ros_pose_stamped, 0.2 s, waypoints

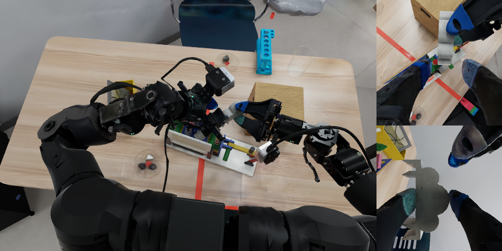R 288 -59 273, 28 96 -10, 12 7 99, 38. L 267 -15 301, 34 -57 -75, -77 -62 12, 38. Camera -6 22 863, 38 5 -92, 13 -99 0
right_pose: {position: {x: 0.2883, y: -0.0586, z: 0.2729}, orientation: {x: 0.139, y: 0.728, z: 0.668, w: 0.065}}
right_gripper: {position: 0.0376}
left_pose: {position: {x: 0.2672, y: -0.0154, z: 0.3007}, orientation: {x: 0.853, y: -0.384, z: 0.289, w: 0.202}}
left_gripper: {position: 0.0376}

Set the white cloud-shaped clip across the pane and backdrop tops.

right_pose: {position: {x: 0.2884, y: -0.0586, z: 0.2727}, orientation: {x: 0.137, y: 0.729, z: 0.668, w: 0.060}}
right_gripper: {position: 0.0000}
left_pose: {position: {x: 0.2791, y: -0.0299, z: 0.2832}, orientation: {x: 0.851, y: -0.386, z: 0.291, w: 0.205}}
left_gripper: {position: 0.0375}
